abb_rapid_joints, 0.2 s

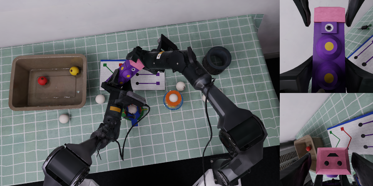R joints 23 109 -89 34 44 32, 430 -27 190, 33 58 -75, -34 -66 -67, 70. L joints -44 112 -43 -30 -59 53, 399 35 143, 94 -31 -16, -34 -66 -67, 49. Camera 123 6 1002, 22 -3 -97, -14 -99 0
T_ROB_R: MoveAbsJ [23.3,109.2,-88.9,34.0,43.6,31.7], vmax, fine, tool0;
T_ROB_R: g_MoveTo 69.7;
T_ROB_L: MoveAbsJ [-44.1,112.0,-42.5,-30.0,-58.9,53.1], vmax, fine, tool0;
T_ROB_L: g_MoveTo 48.8;

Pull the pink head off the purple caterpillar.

T_ROB_R: g_MoveTo 69.4;
T_ROB_L: g_MoveTo 38.3;
